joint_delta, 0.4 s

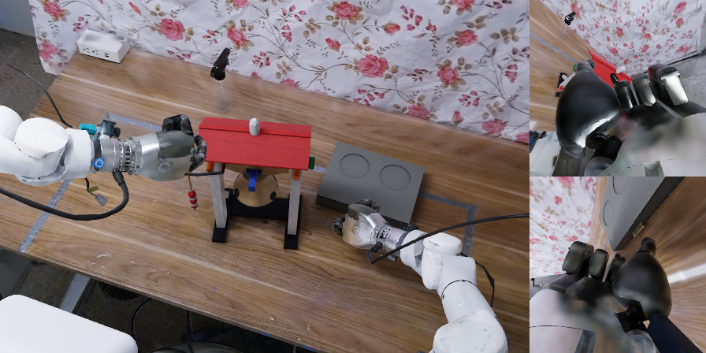R joints 33 -65 -125 -81 -82 4 -43, 612 -264 94, 59 2 -81, -11 -99 -11, 58, tips -4 -137 242, -4 -209 242, 9 -149 145, 31 -152 138, 49 -153 126. L joints -30 80 60 -149 53 -37 -27, 471 83 454, 88 17 -45, 20 -98 2, 42, tips -36 146 228, -34 198 225, -17 159 128, 3 162 122, 21 171 111. Camera -113 -283 1311, 53 19 -83, 33 -94 0

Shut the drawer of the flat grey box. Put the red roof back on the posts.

done
